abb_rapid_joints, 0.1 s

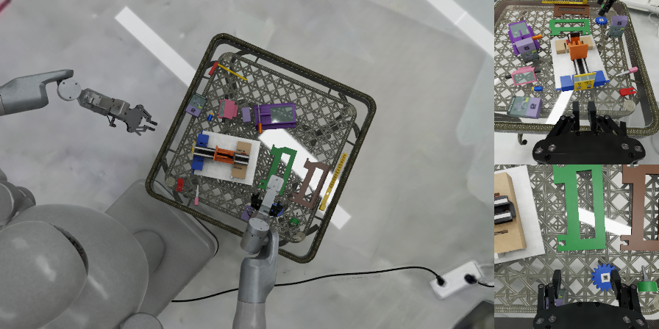R joints 45 55 -58 -101 94 58 -34, 477 -221 90, 42 15 -90, 38 -92 3, 64. L joints -94 85 122 -111 -61 -1 -35, 382 197 184, 37 -79 -49, -91 -42 -1, 12. Camera 414 -191 1491, 7 7 -99, 71 -70 0
T_ROB_R: MoveAbsJ [44.6,55.0,-57.7,-101.5,93.6,58.2,-34.3], vmax, fine, tool0;
T_ROB_R: g_MoveTo 64.0;
T_ROB_L: MoveAbsJ [-94.5,84.8,121.5,-110.5,-61.5,-1.4,-35.4], vmax, fine, tool0;
T_ROB_L: g_MoveTo 11.8;

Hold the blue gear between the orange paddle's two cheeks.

T_ROB_R: MoveAbsJ [50.6,56.2,-62.6,-97.7,101.5,61.7,-36.7], vmax, fine, tool0;
T_ROB_L: g_MoveTo 10.9;
